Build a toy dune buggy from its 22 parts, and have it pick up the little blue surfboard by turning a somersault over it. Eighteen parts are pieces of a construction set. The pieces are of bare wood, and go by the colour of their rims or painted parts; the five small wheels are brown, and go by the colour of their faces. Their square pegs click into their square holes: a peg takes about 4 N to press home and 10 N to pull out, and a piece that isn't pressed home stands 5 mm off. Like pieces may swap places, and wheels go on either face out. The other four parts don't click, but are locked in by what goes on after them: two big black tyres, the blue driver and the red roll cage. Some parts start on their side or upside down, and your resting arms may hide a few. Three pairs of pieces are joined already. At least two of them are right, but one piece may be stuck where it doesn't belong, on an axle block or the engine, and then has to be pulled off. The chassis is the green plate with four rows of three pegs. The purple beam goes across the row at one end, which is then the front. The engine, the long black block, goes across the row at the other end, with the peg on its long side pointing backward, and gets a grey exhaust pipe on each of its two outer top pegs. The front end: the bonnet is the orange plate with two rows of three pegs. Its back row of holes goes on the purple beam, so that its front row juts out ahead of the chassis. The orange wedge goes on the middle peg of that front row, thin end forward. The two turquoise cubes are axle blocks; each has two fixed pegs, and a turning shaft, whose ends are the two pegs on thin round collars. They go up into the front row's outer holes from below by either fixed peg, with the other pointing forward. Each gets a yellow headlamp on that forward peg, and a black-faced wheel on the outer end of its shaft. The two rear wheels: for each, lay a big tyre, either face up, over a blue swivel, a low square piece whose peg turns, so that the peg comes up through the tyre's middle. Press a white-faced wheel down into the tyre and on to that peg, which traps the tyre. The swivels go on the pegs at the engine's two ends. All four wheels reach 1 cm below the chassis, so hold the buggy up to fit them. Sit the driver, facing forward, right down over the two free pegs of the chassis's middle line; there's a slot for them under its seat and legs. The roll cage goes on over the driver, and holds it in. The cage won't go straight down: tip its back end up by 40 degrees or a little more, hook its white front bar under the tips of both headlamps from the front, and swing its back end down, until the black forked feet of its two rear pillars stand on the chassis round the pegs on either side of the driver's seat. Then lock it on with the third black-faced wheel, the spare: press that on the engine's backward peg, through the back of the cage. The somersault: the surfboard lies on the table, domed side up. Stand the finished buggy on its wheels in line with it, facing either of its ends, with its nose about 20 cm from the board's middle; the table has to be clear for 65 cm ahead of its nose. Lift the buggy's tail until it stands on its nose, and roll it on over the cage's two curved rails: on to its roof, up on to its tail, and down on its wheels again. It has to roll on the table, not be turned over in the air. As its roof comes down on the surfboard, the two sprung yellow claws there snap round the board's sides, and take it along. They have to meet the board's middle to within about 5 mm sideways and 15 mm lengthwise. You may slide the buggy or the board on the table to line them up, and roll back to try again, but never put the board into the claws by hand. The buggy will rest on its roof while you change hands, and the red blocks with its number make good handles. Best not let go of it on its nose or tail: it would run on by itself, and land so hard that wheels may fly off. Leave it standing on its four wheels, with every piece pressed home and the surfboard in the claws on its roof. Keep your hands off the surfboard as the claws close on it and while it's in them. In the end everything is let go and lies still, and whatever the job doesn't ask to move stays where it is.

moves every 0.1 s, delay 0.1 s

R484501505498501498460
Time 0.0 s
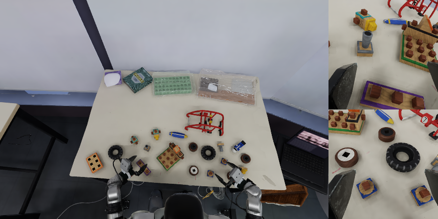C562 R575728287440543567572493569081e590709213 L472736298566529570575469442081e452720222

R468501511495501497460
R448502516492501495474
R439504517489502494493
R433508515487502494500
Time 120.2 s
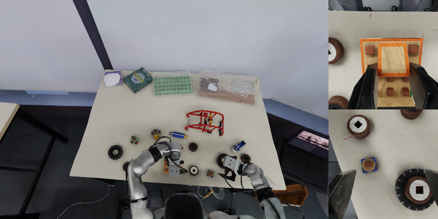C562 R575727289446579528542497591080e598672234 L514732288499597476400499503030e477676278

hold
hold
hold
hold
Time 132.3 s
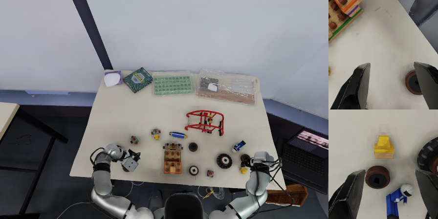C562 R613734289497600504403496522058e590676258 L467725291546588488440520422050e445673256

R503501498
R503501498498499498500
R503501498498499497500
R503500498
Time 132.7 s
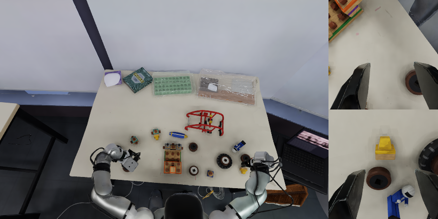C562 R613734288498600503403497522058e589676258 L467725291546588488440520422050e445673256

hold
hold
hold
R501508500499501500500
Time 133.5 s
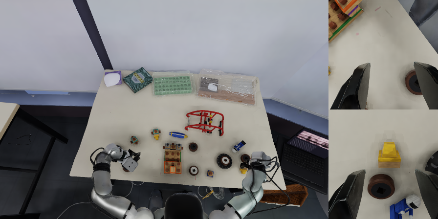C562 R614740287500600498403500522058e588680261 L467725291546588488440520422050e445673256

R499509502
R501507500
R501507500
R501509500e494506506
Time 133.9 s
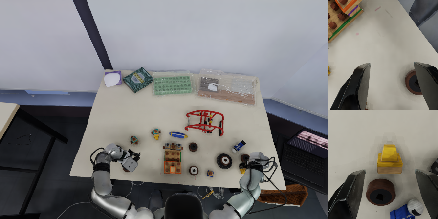C562 R614743288500600498403500523058e587683262 L467725291546588488440520422050e445673256

R500509501
R500509500
R501508500
R501505500
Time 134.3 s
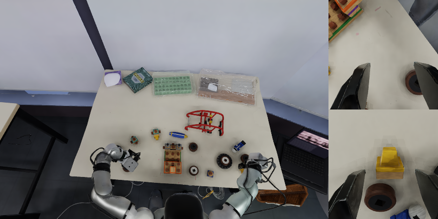C562 R614746288499600499403499522058e586685263 L467725291546588488440520422050e445673256

R501502500
hold
hold
hold
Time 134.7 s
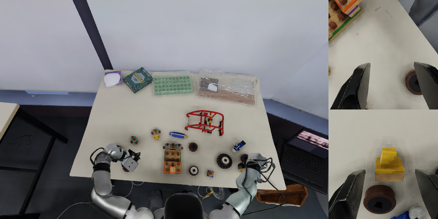C562 R614747288499600499403499522058e585686263 L467725291546588488440520422050e445673256

R501501499499501500460 L507499500499493494491
R501500499499501500460 L514499500499486488491
R502481499500502501474 L524498501498478480494
R503461499500502502488 L529497501498474476500
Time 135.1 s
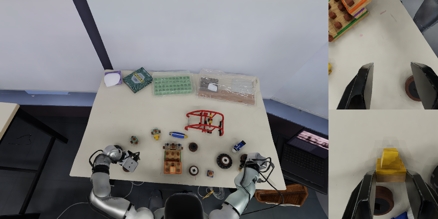C562 R614745289498600500403498524031e585685264 L470725290557582493454525415042e443673253

R487445500500506513488 L531496502498472474500
R473440499499510522488 L531496502498472474500
R457453500500514526490 L532496502498473474500
R443469503500516527490 L531495502498472474500
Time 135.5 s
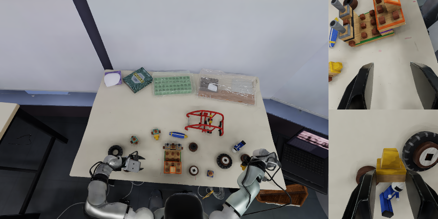C562 R606725290478597505408477532031e585676263 L479724291577562515494530405042e440674246

R426489505500515530490 L531495502498472474500
R416496509501514531490 L530495502498472474500
R407496513503512534490 L530495501498472474500
R403493516504513535490 L529493501498472473500
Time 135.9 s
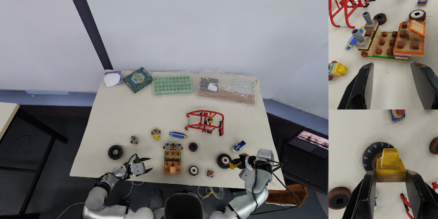C562 R589724291456589510422457545031e588670258 L488723291583541538530525408042e439675243

R400494517504518538490 L529493500498473473500
R397495516501523540490e510498485 L529493499499473474500
R406497514499523538490e509510492 L528491499499473474500
R414493516502518533490 L528489499500473474500e509542523
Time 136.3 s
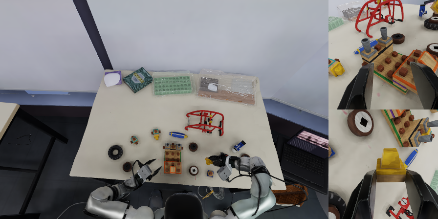C562 R559724295429566525453430553031e590666254 L497723292574520565565507424042e440681248

R411487519506514531490 L522487501501477476500e510542517
R414487518506515531490 L517486504503480480500
R428489515505513527490 L513486509504487487500
R441488513504512523490e483527523 L511491509502492492500
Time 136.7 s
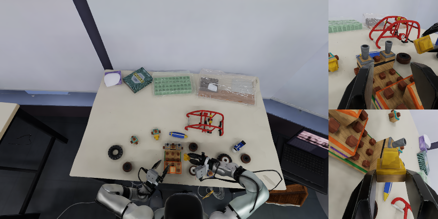C562 R527724300416535542493417556031e587673260 L505721293555503584583485446042e444695255

R457488511504509518490e487524515 L506494506501496497500
R465486510504507515490 L503497502
R477485508504504510490 L501497498
R487488504503502506490 L502497497
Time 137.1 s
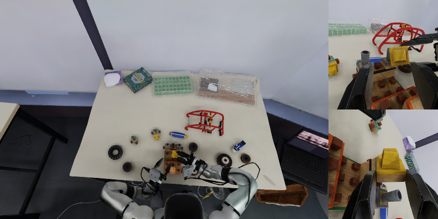C562 R516724304416522550510416553031e583680265 L506720295551501586585484450042e446698257

R493490502502501504490 L502497497
R493492501501500504490 L502497497
R493492501501499504490 L502497497
R493491501501499504490 L502498498
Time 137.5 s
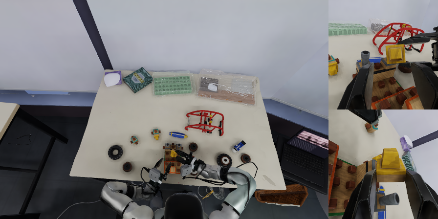C562 R516723304417521551511415552031e583680266 L506720295551501586585484450042e446698257

R495493500501500503490 L501499498
R497496501
R498498500
R499500500
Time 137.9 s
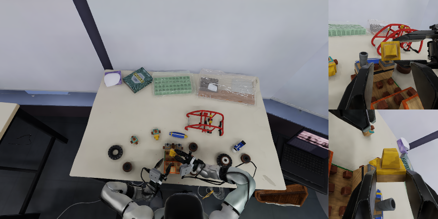C562 R515721304416518551513415551031e582681266 L507720294552500586584483449042e447698257

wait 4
L504501506501500497500
L507501512501499494500
L508500517501499494500
L505500516500498497500
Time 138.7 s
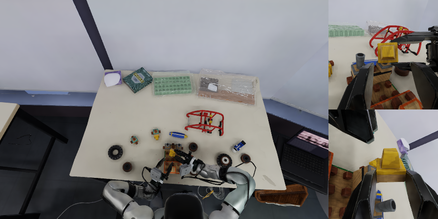C562 R515721304416518551513415552031e582681266 L509720297551498586584480450042e448700259

L505499513
L505499509
L505499509
L505499509
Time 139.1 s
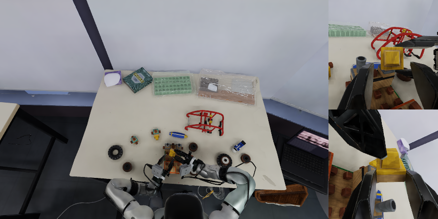C562 R515721304416518551513415552031e582681266 L510720300550498587585479451042e450700261

L505499509
L505499509
L505498507
L504498505
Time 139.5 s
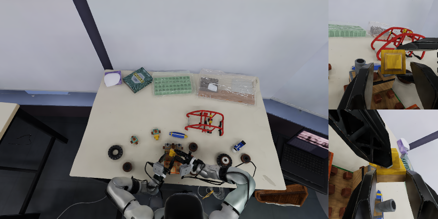C562 R515721304416518551513415552031e582681266 L511720302550498587585479451042e451700262

L503498503
L502498502
L502498502
L502498502
L502498502
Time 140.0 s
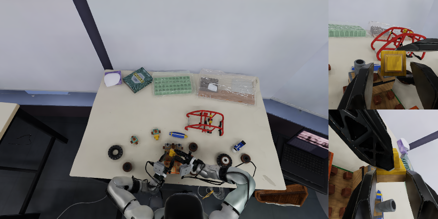C562 R515721304416518551513415552031e582681266 L511720303550498587585479451041e452700262

L501498502
hold
hold
L500500500500500500465
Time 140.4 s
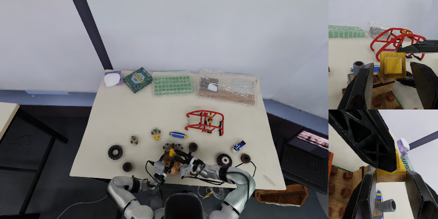C562 R515721304416518551513415552031e582681266 L512720303550497586584479450041e452700262

L500500500500501500465
L500500500500501500479
L499500500500500500489
L499500500500499500489
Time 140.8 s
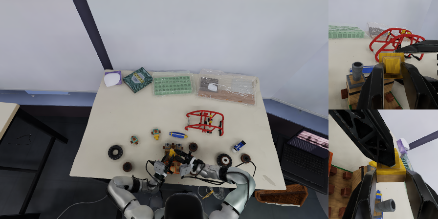C562 R515721304416518551513415551031e582681266 L512720303551497586584479450019e452700263

L499500500500499500489
hold
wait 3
R500500500500500500521
R500500500500500500521
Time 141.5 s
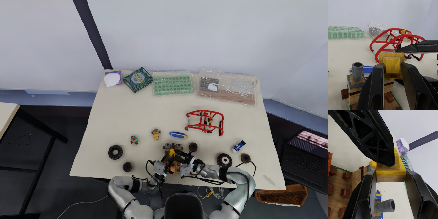C562 R515721304416518551513415551036e582681266 L512720303550497586584479450019e452700263

R500500500500500500515
hold
hold
hold
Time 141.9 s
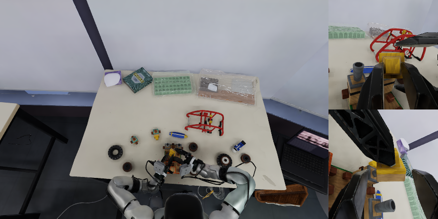C562 R515721304416518551513415551050e583680265 L512720303550497586584479450019e452700263

hold
R511495488
R521489477499501500500
R538489474494504502500
R547493477490506504500
R556499485487508505500 L488503506493495500490
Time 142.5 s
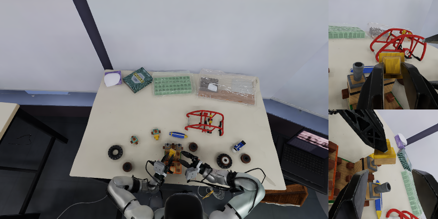C562 R528718299420519557519418554050e590676256 L512720303550497586584479450019e451699262

R558503488486508505500 L476506512486489501490
R560504493486509505500e516496463 L461510519477482502490
R563504495486510505500e512498468 L455513521473480503490
R563500499487510506500 L451515521470478503490
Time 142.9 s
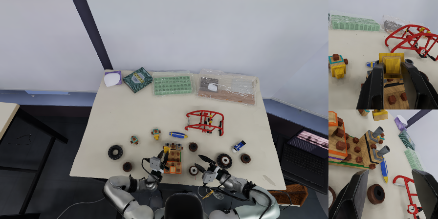C562 R550720294426526563530429564050e596673244 L500720310533516593592474471019e449693261

R562496502489510507500 L451517520469477502490
R557498501490510506500 L451518520468477502490
R550499500491510505500 L450516521469477501490e489516479
R538499500493508503500 L449516521469476501490e498567478
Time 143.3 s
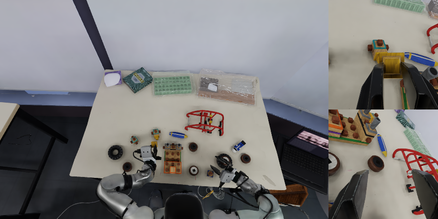C562 R566719294430529565539439569050e598673239 L486726316511547588596473502019e447686260

R531500500495507502500 L445499528474475502490
R519500500497505501500 L436482539477472504490
R511501500498503501500 L417489534472467505490
R505501500 L427501519472472503490
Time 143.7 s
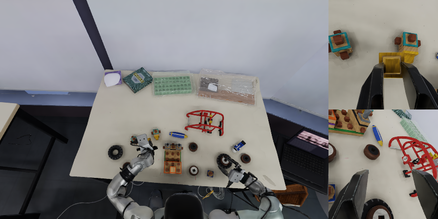C562 R574719294433530567544443569050e598674239 L475730325490572568593482533019e451703260

R505501500 L449506510477480503490
R504502499 L470513504483487501490e518485522
R504502500 L481515501487491501490e517491516
R504502500 L490514500493496501490
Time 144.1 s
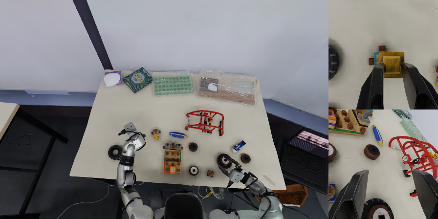C562 R575719294433530568545444570050e598674239 L458734330473587541582499558019e460700269

R503501500 L494507502
L500503503
L502500503
L502499502
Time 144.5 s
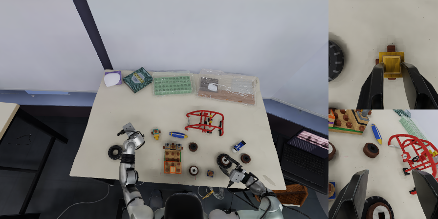C562 R575719294433531568545444569050e598674239 L456736330471587539581501559019e462700271

L502498502
L502498502
L503497503
L502497502
L502497502
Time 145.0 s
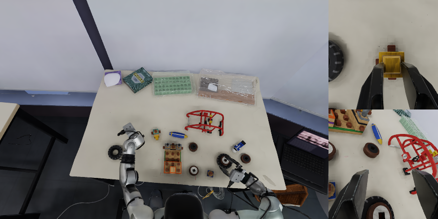C562 R575719294433531568545444569050e598674239 L456736330471587539581501559019e462700271

L501498501
L500498501
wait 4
L501501500501500499490
L502503500502500499490
L502504500
L501504500
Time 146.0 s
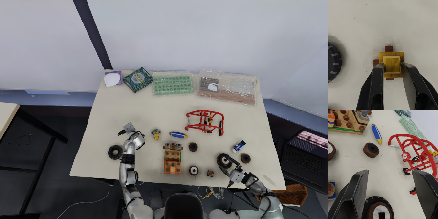C562 R575719294433531568545444569050e598674239 L456736330471587541581499558019e462700270

L500504500
L499505499e506508500
L499506498e506509500
L498507497
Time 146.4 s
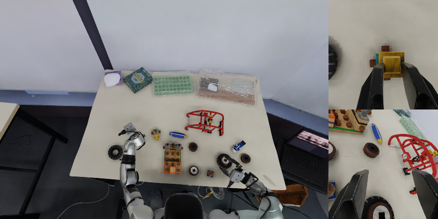C562 R575719294433531568545444569050e598674239 L458736331473587542581497558019e462701270

L496507497
L499508498
L500508498
L500507497
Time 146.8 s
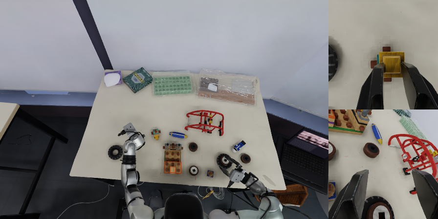C562 R575719294433531568545444569050e598674239 L457737331472586543581497559019e463702270

L500507496
L500507496
L500507497
L500507497
L500507496
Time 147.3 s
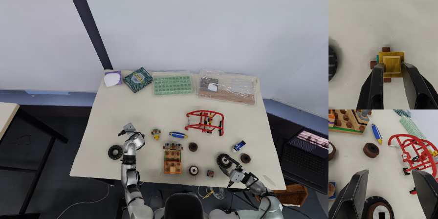C562 R575719294433531568545444569050e598674239 L457737331472586543581497559019e463702270

L500506497
L500506497
L500506497
L500506497
L500506497
L500506497
L500506497
L500497497
L500487497
L500488497
L500490500
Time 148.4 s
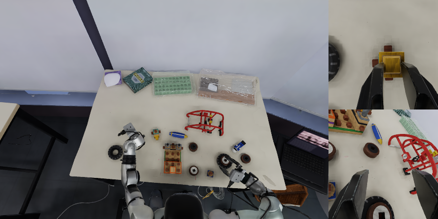C562 R575719294433531568545444569050e598674239 L457736330472587541581499558019e463702270

L501491498
L504490496
L505489495
L506490495
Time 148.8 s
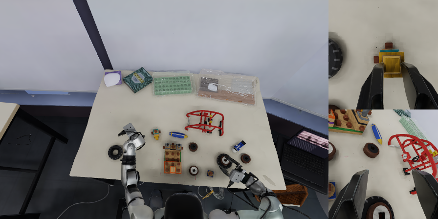C562 R575719294433531568545444569050e598674239 L458734328472587540581499559019e463703270

L504491496e506508500
L503496499e507507500
L499500500
L494500500
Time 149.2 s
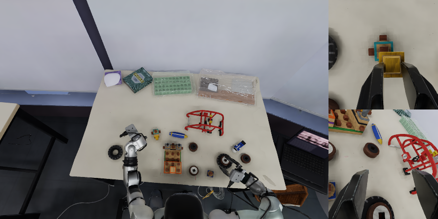C562 R575719294433531568545444569050e598674239 L459734327473588540581498558019e465705270

L498498501
L500496502
L500496502
L500496503
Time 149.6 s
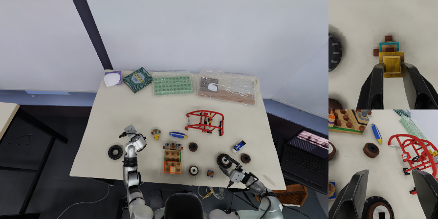C562 R575719294433531568545444569050e598674239 L459735327472588540581499559019e465706269

L500495503
L500496502
L500497502
L500497501
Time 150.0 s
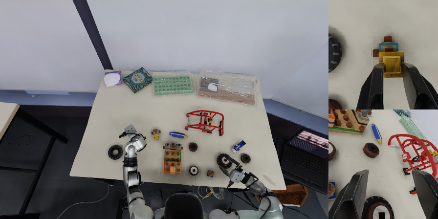C562 R575719294433531568545444569050e598674239 L459735327472587540581499558019e465706269

L500498501
hold
hold
hold
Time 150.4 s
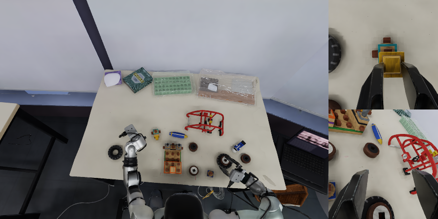C562 R575719294433531568545444569050e598674239 L459734327472587541581498558019e465705270

hold
L496500503
L494499505501499499490
L492500506
L493502505500498500490
L494502504
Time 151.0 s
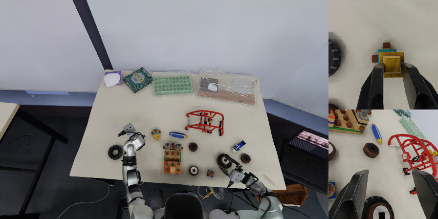C562 R575719294433531568545444569050e598674239 L457733330473587542580496559019e464704270

L497505502
L498508500
L499507500
L499506499
